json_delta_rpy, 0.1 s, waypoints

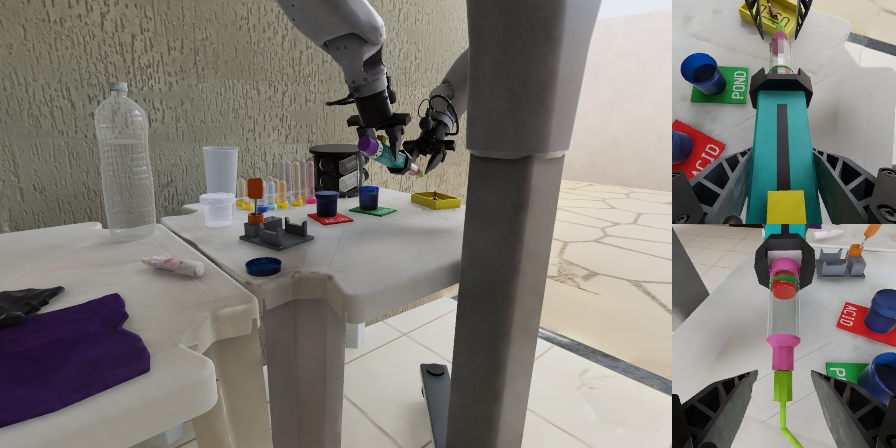R 336 -184 115, -21 72 -66, 97 25 -4, 43. L 297 -23 160, 9 -42 -90, -97 -24 2, 40. Camera -316 613 254, 75 -61 -27, -63 -78 -1

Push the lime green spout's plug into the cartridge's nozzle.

{"right": {"position": {"x": -0.3, "y": -3.0, "z": -1.2}, "rotation": {"roll": -0.3, "pitch": -0.3, "yaw": -0.1}, "grip": 0.53}, "left": {"position": {"x": 0.4, "y": -0.8, "z": 0.4}, "rotation": {"roll": -0.2, "pitch": 0.3, "yaw": -0.2}, "grip": 0.00}}
